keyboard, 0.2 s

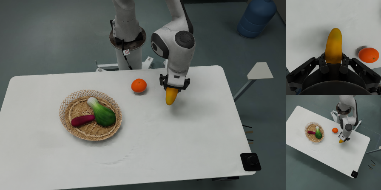R 149 797 465, 2 100 -1, -98 2 19, 54. Camera 887, 1 88 47, 100 -1 0

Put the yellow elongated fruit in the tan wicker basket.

> r2 x1
